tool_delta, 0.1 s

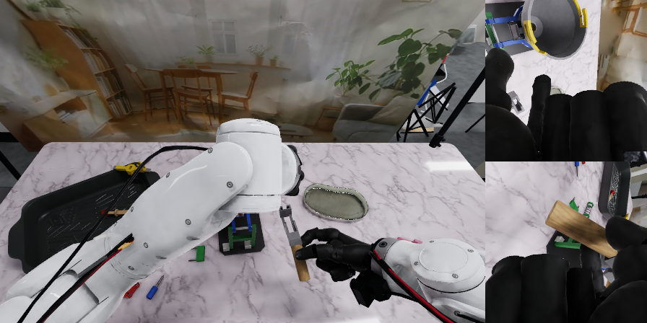R 112 499 222, -100 4 7, -7 -86 -50, 19, tips -14 -133 185, 0 -163 192, -24 -135 99, -2 -129 88, 10 -129 84. L 37 430 316, -41 91 5, 62 23 75, 31, tips -17 135 199, -3 170 190, -23 135 90, -9 132 79, 7 126 76. Camera 705, 0 73 68, 100 -1 0

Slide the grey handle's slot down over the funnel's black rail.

R510521529493492507481t500500500i500500500r500500500 L500500500500500500504t501500500i500499500
